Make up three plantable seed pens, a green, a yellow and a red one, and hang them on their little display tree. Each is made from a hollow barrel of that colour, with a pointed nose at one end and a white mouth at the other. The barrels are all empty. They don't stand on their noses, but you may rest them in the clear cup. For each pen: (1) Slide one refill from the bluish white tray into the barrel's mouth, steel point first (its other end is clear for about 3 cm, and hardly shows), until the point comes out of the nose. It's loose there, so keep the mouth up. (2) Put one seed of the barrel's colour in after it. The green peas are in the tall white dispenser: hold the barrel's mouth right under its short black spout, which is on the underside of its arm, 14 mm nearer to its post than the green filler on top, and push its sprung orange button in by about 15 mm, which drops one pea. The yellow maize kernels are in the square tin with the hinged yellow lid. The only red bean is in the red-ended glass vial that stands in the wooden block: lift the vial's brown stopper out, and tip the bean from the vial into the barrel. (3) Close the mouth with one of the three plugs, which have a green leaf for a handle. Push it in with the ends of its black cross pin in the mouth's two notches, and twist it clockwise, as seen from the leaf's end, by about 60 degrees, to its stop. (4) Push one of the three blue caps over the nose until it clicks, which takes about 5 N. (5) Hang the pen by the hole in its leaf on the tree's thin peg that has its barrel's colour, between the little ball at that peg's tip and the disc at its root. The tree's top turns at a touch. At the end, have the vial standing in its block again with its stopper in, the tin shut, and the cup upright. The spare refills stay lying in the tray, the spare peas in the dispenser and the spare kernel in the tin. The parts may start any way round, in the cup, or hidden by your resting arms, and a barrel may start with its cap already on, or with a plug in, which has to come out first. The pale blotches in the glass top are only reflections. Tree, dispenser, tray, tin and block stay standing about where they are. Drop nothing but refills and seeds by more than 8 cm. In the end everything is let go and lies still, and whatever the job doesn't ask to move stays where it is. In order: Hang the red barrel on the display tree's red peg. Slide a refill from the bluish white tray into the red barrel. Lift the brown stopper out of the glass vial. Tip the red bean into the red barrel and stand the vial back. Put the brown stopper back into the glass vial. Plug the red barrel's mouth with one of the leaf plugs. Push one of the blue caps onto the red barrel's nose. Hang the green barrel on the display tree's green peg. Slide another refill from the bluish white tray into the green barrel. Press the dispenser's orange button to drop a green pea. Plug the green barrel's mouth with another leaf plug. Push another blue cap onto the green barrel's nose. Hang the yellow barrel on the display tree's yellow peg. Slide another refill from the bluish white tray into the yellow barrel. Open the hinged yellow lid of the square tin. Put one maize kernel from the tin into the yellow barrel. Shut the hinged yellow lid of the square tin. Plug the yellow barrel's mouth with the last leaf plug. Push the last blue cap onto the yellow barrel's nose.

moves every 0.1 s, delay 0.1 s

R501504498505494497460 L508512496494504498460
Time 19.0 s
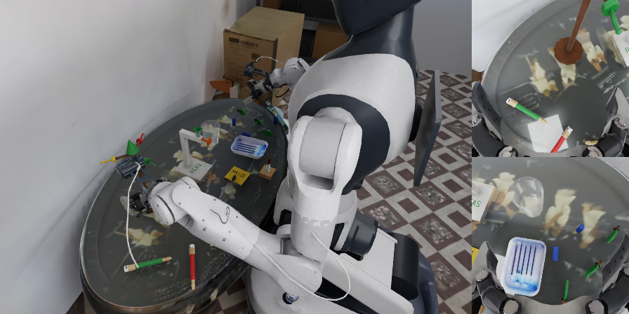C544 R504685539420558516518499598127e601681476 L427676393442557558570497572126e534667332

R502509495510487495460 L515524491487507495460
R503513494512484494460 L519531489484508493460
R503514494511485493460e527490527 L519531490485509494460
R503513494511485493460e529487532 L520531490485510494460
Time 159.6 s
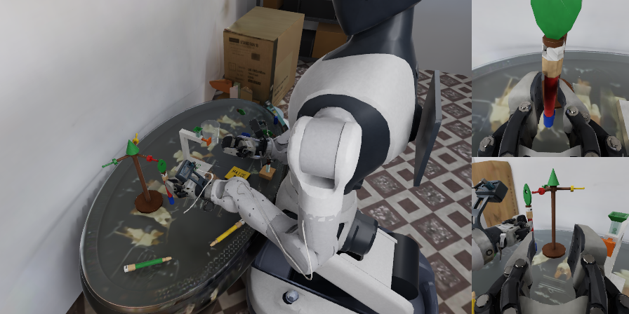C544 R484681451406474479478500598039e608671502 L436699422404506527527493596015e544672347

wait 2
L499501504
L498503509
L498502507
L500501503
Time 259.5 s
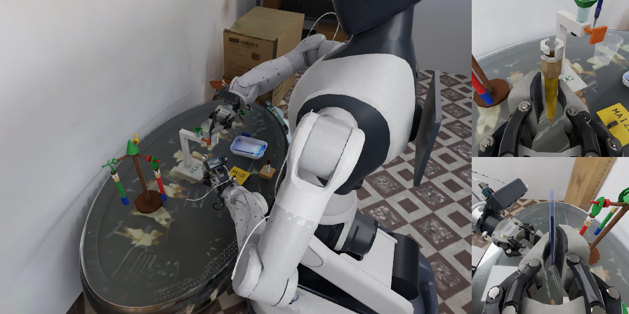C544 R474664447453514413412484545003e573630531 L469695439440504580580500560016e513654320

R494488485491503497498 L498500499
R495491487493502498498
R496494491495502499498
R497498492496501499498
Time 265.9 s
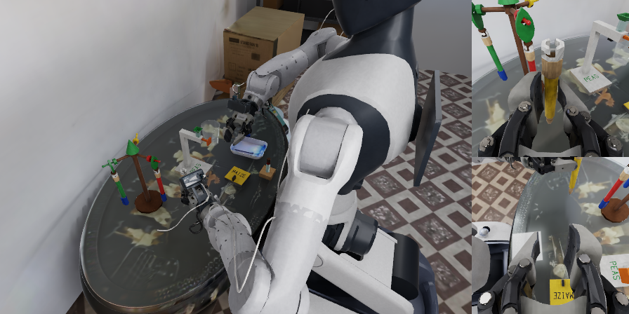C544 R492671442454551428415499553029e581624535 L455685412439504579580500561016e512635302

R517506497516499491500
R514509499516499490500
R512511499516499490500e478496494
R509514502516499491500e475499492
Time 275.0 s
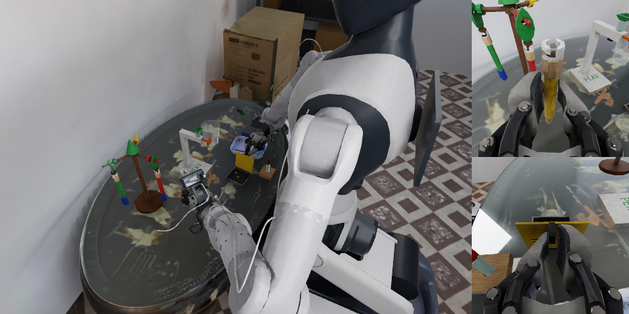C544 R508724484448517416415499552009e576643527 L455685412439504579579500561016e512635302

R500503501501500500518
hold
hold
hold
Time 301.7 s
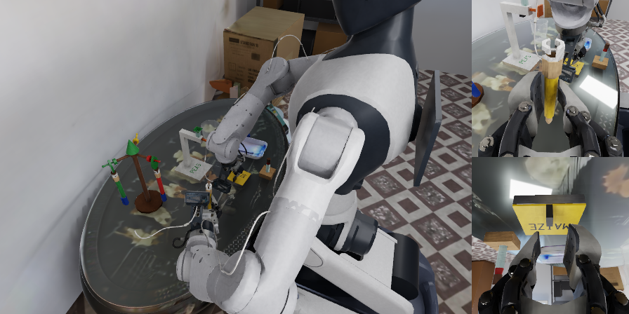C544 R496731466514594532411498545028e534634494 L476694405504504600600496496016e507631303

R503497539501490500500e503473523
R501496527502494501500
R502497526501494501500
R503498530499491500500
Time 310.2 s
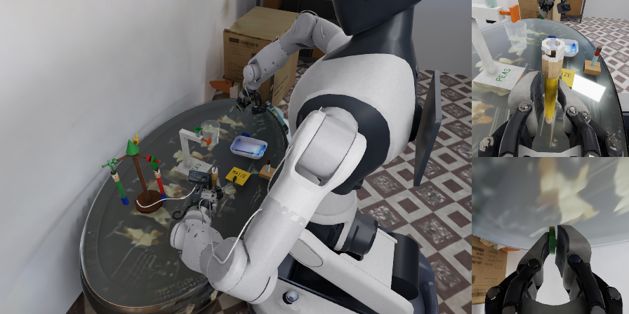C544 R502725572475595519416488447006e565608531 L480699429525504597597494475016e501646319

R494488479494504502495e510494504 L501505522500504500490
R494489478494504501495e510496504 L502505522500505500490
R494487472491506501495 L504508527499507500490
R490483465489506502495 L506506536500508500490
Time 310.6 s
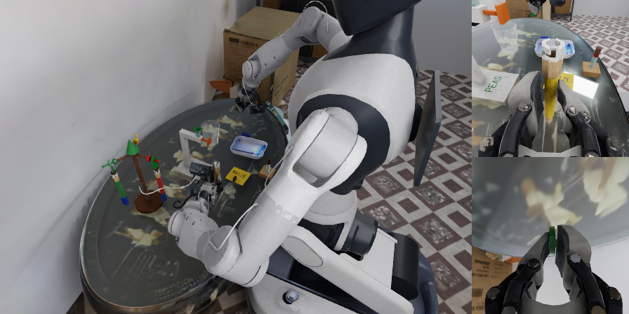C544 R501720562475596510412482455006e569605533 L481702440533505594594494467016e498651330

R493488479493504501495 L502504522500505500490
R494489479493504501495 L502505522500505500490
R495487473491506501495 L504508528500506500490
R492483466490506501495 L506507536500508499490e487500549
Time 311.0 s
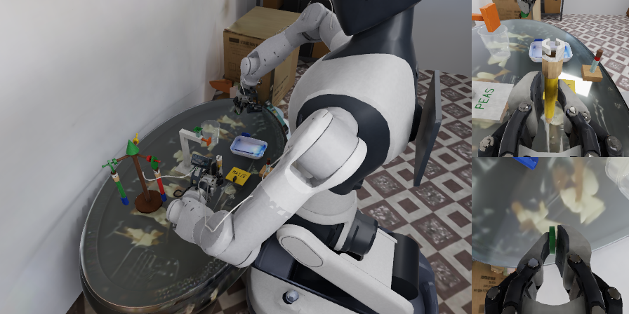C544 R499715549475597498409475466006e572602533 L483704452543504590590494458016e495653343

R494489479494503501495 L503504522499505500490e489496532
R494489479494504501495 L500503507
R495487473491506500495 L499502500
R492483466489506500495
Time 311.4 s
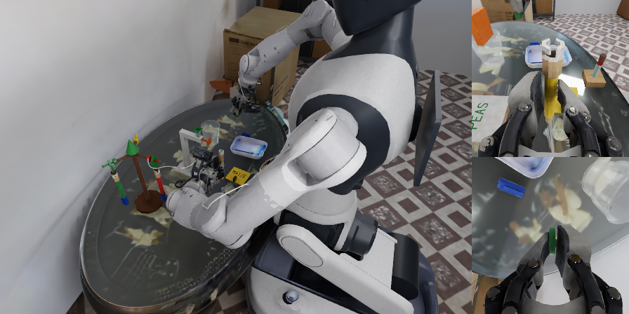C544 R497711541474596491407473474006e574600534 L484705457547505588588493454016e492653352

R494488480494504501495e507502502
R495489480494504501495e507503503
R495487472491505500495 Le493494503
R493485465489505500495 Le493493503
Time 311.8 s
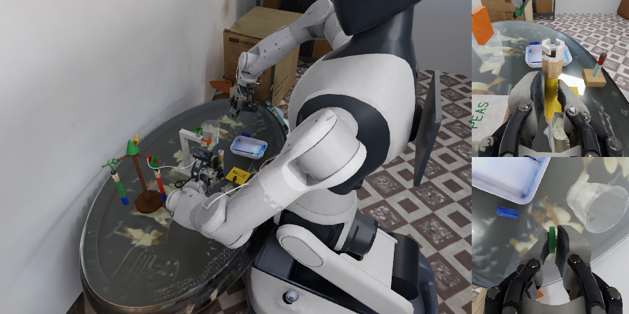C544 R496706530473595482406470484006e576600535 L483705458546504589589493454016e492653352

R494489480494503500495 L502503498
R495489480494504500495 L501502499
R494487472491506499495
R493484465489506499495
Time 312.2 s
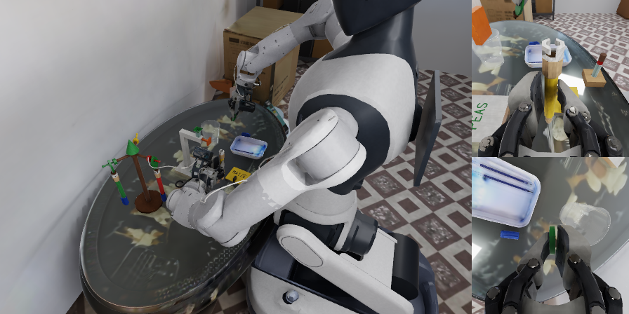C544 R494702520472592473405470495006e577600535 L484705457547505588588493454016e490651353

R495490480494503500495
R496490480494503500495 Le495495503
R495486473491505499495 Le494494503
R493483466489505499495e497494498 L500501498
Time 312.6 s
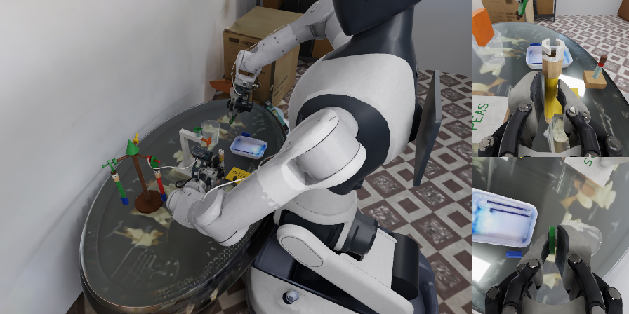C544 R492697509471589464404471505006e577600535 L484705458546504589589493454016e489651353

R495489480494503500495e496493498
R497491481494503499495
R496488473491505498495
R494485466490505499495
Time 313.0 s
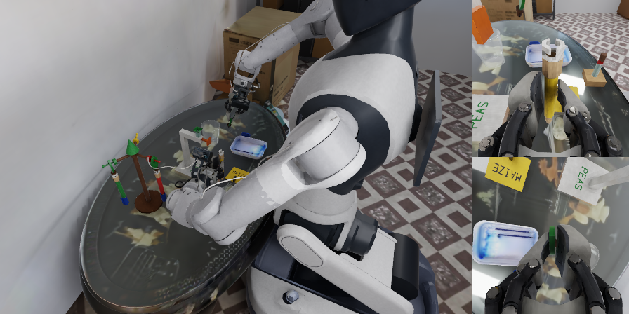C544 R490692499470584455405474515006e576598534 L484705457547505588588493454016e488650353

R496490478494502500495
R496490479494503499495
R494486472491505498495 Le496496504
R494483465489504498495 Le495495504
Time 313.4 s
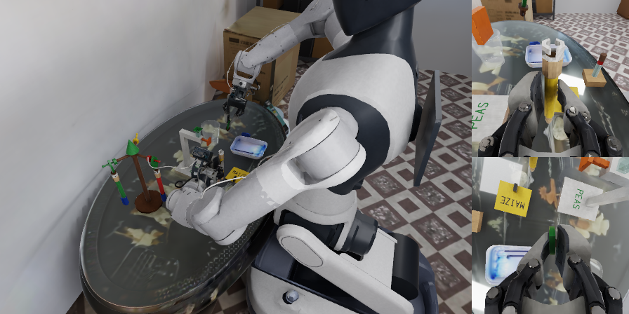C544 R488687489468579447406478524006e575598534 L483705457546505588589493454016e488650353

R496490479494502499495 L501502499
R496491479494503499495
R495488471491505498495
R495485464490504498495
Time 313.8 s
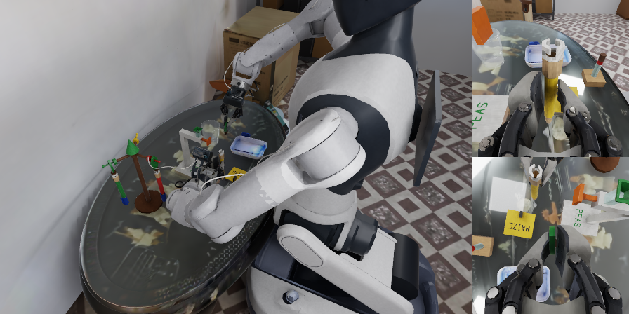C544 R486682478466573440407483532006e574597533 L484705457547505588588493454016e487648354

R497492478494502499495
R497492479494502498495
R496490476492504497495
R496488474492503498495
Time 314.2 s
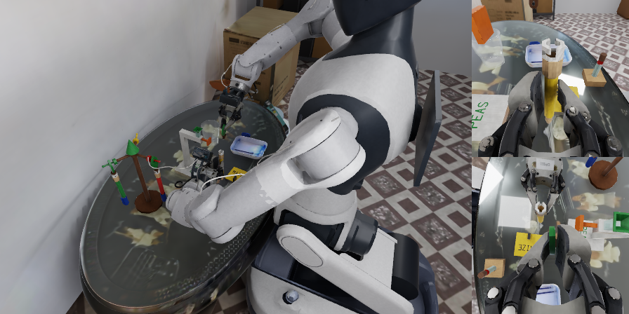C544 R485678468465567435408490539006e572597533 L483705457547505588588493454016e487648354

R498492479494502499495 Le496496504
R499494485496501499495e498506500 Le496496504
R499499487496501499495e497508501 L502501500
R498502489496501499495
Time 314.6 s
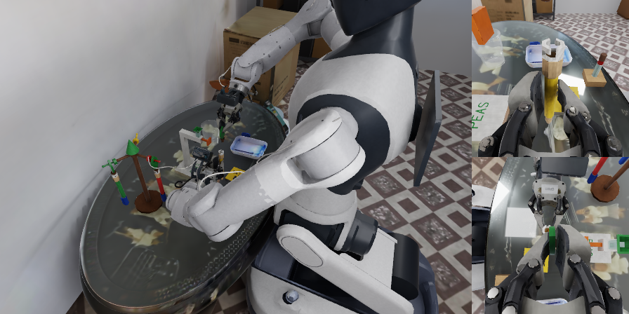C544 R484675461464562431410494542006e570598532 L484705457547505588588493454016e486647355

R499505490497501499495
R498503491498501499495
R498503492498501499495
R499503492498501500495
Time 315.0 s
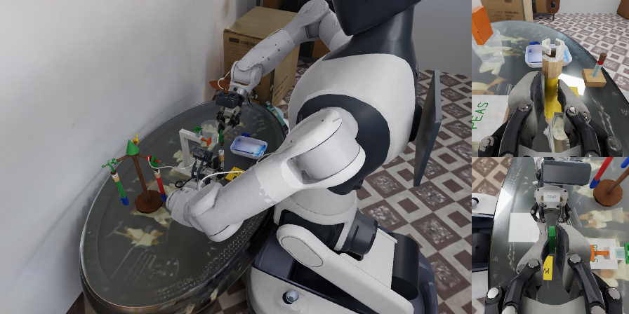C544 R483676457463560429410497544006e568600532 L484705457547505588588493454016e486647355

R499503493497501500495
R500502494
R499501497
R499500499
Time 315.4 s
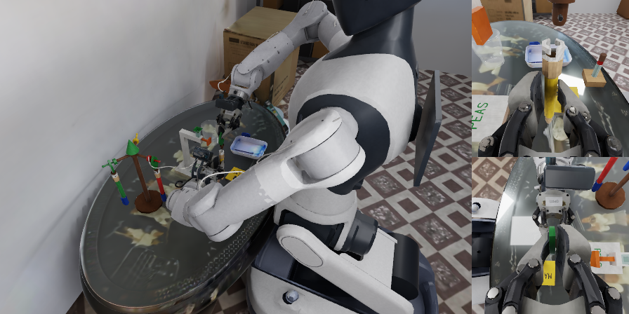C544 R483677455463558428411499545006e567601532 L484705457547505588588493454016e486647355

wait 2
R498502500
R498505500
R498507501
R498507501
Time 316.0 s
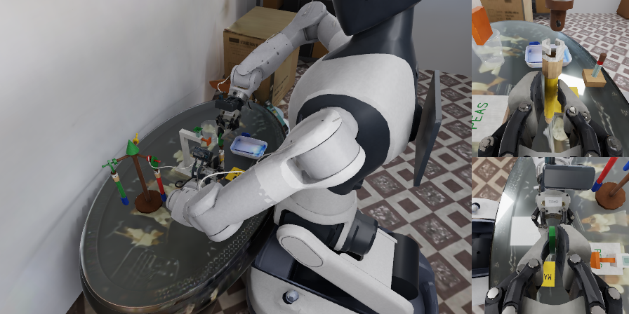C544 R483678455463558427411499545006e567602531 L484705457547505588588493454016e486647355

R498505501
R499503501
hold
hold
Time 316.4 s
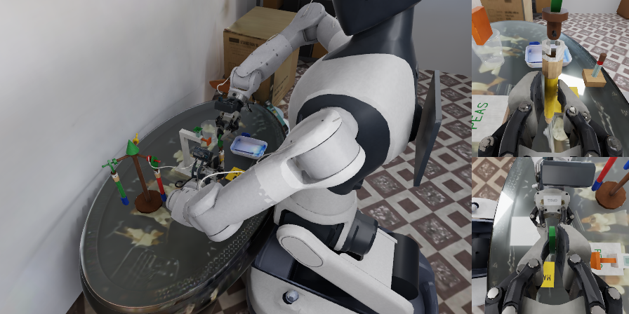C544 R482679455463558427411499545006e566602531 L484705457547505588588493454016e486647355

hold
R501502501
R501503502
R501503502
R501501501
R501502501
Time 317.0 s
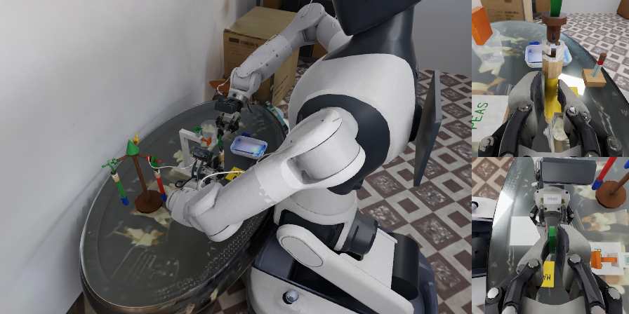C544 R482680455463558428411498545006e566603531 L484705457547505588588493454016e486647355

R500503501
R500504501
R500504501
R501503500
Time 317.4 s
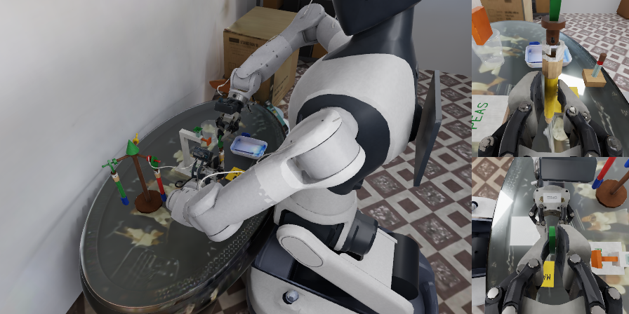C544 R482681456463558427411499545006e566603531 L484705457547505588588493454016e486647355

hold
hold
hold
R500503500
R500506500
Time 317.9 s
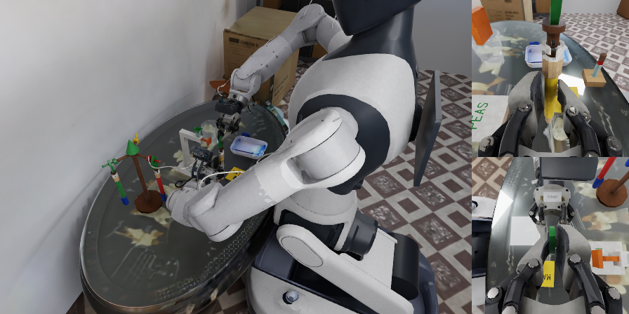C544 R482682456463558428411499545006e566604531 L484705457547505588588493454016e486647355

R500505500
R500505500
R499506500
R500505500
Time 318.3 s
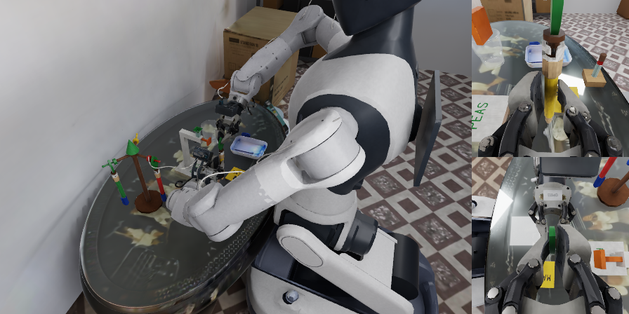C544 R482684455463558427411499545006e565604531 L484705457547505588588493454016e486647355

R500503500
hold
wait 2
R500500501500509499495 L499500500501492500490
R499500501500517499495 L499500501501483500490
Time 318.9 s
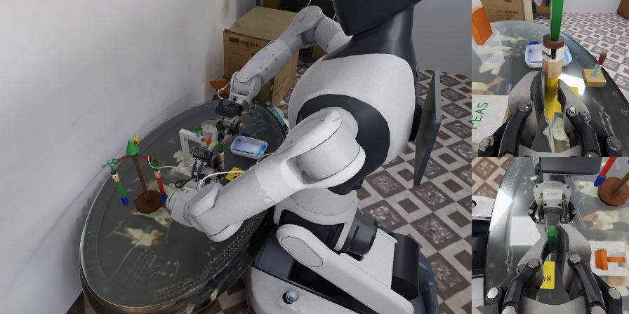C544 R482685456461558429412499547006e566605531 L483705458544505589590494456016e487647353

R503500499500519500495 L503499499500481498490
R504499498499519500495 L504498499500481498490
R504499498499519499495 L503498499501481499490
R504500497499519499495 L503499499501481499490
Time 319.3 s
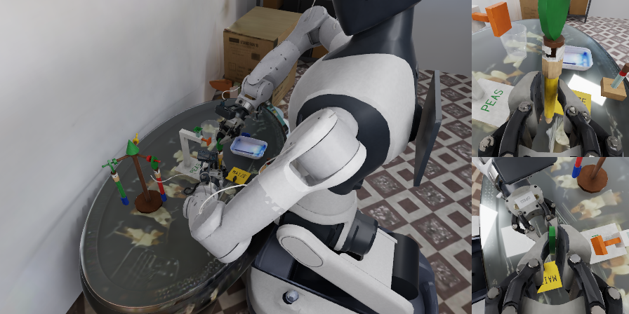C544 R481685456442558443429498570006e571606533 L482706458518505598598494482016e491649341

R503499498499519500495e508515503 L502499500501480499490
R503499498499519499495e505518502 L502499500500480499490
R504500496499511499495 L503499499500489499490
R503499496 L502499499e508505495
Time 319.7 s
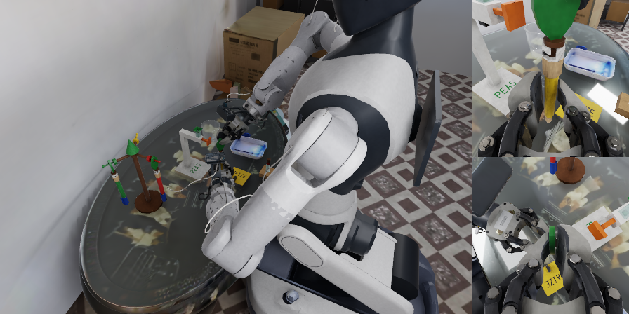C544 R481685457429558460450499587006e573611534 L483706458491505600599494509016e497653335

R500500500 L500500500
hold
hold
hold
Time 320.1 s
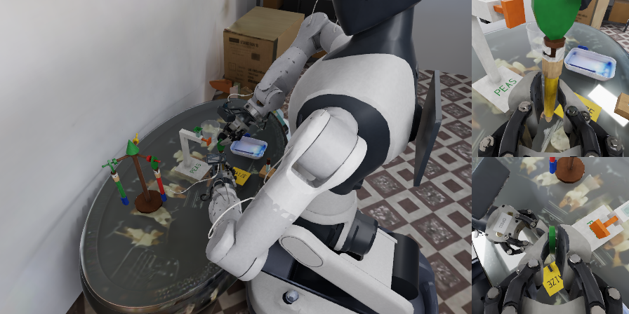C544 R482685456429558461451499587006e573611534 L483706458490505599599493510015e499654334

hold
R500499500500500500531
R500500499500500500531
R500500499500500500524
R500499500500500500506
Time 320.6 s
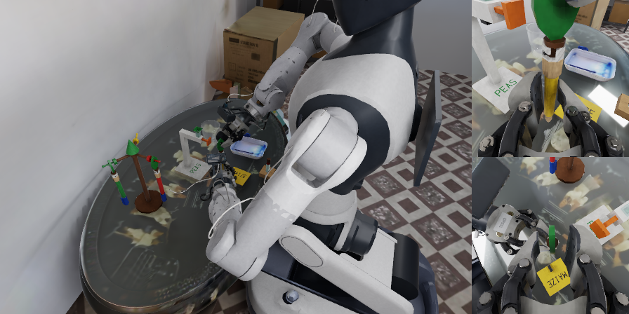C544 R482685456429558460451499587032e573611534 L483706458490504599599493510015e499654334

R500499500
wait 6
R511492507
R522485514501501499500
R523484516
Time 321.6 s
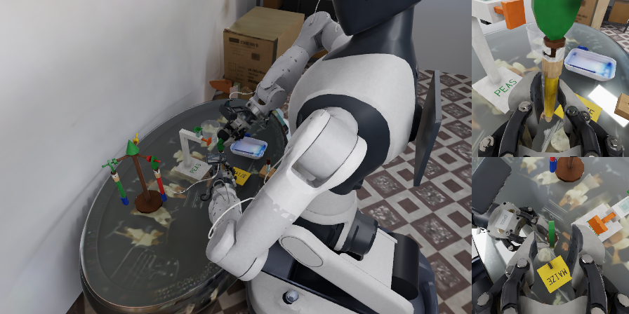C544 R485683458429559461451499587035e576611535 L483706458490504599599493510015e499654334

R517497521500503496493
R513510529500506493493
R510513528500507492495
R508515529501507492500e517507501
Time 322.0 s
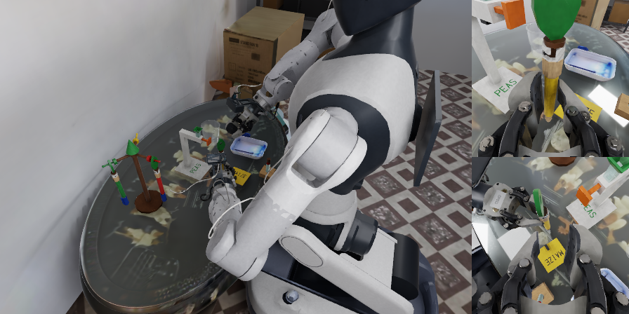C544 R491683467431564465456502590029e588609538 L483706458490504599599493510015e499654334

R507518531501507492500e516509501
R506520532500508492500
R507520532500508491500
R508520532501507491500
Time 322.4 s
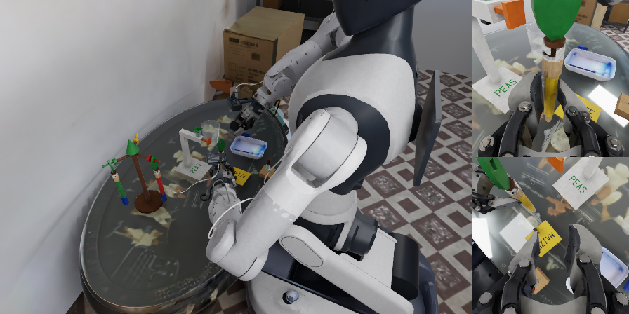C544 R494690479436572472465506594029e593611538 L483706458490504599599493510015e499654334

R508520533501507491500
R507520533501508492500
R507520534502509492500
R508521533502508491500
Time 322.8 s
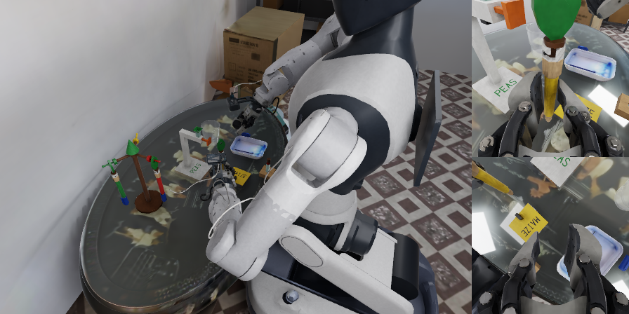C544 R497697491443579479476508597029e595612538 L483706458490504599599493510015e499654334

R508521532501508491500e503508500
R508521533501508491500e503509500
R508520532501508492500
R508520532501509492500
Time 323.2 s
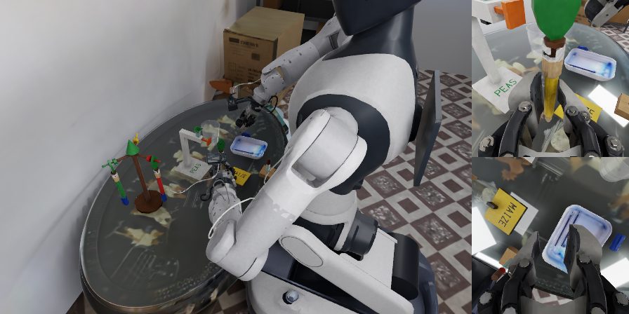C544 R501705504452586487488508599029e596614538 L483706458490504599599493510015e499654334

R508521532502509492500
R508521532502508492500
R509521531502508491500
R509521532502508491500
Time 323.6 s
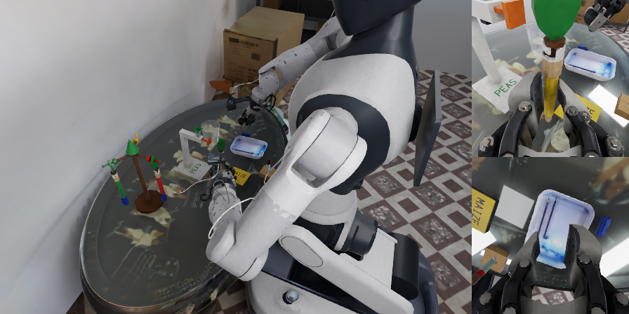C544 R504713517460592494501507600029e594614538 L483706458490504599599493510015e499654334

R509521532502508492500
R509522532502508492500e492509499
R509521530502508492500e491510499
R506518527502507493500
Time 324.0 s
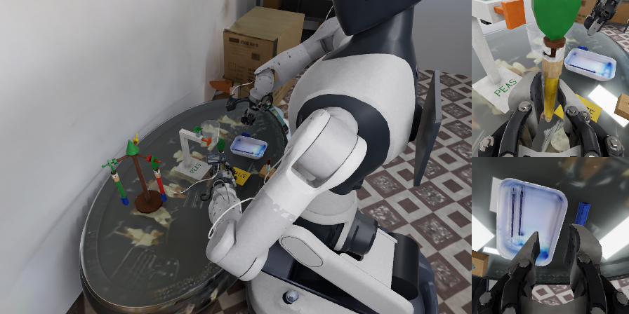C544 R507721529471596500512504599029e590616538 L483706458490504599599493510015e499654334

R504512520501505495500
R503513513501503497500
R502514509501503498500
R502515506
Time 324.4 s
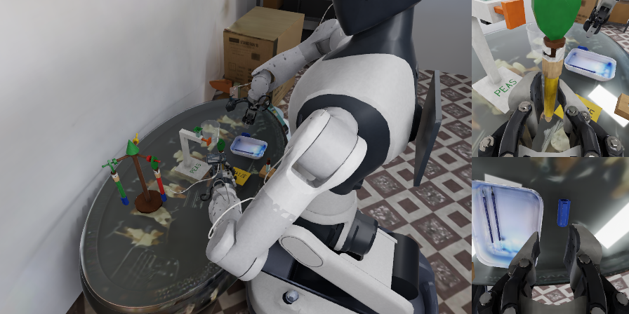C544 R509726536477597504519501598029e587618537 L483706458490504599599493510015e499654334

R502512506501501498500
R502510505
R502508504500501499500
R502508504
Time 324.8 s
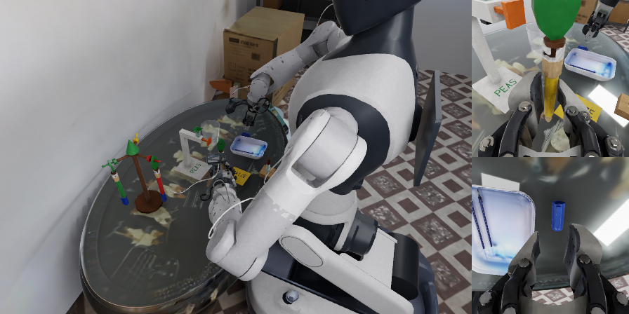C544 R509730539478598505521500598029e585620537 L483706458490504599599493510015e499654334

R502508503500501499500
R501508503500501498500
R501507502
R501504501
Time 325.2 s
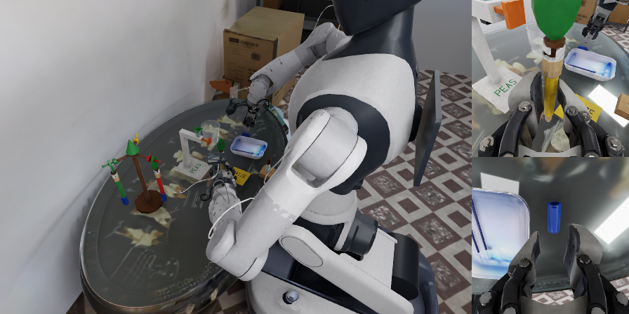C544 R509733540480598505522500597029e583621536 L483706458490504599599493510015e499654334

R501502500
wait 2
R500509501
R500515501500501500500
R502516501
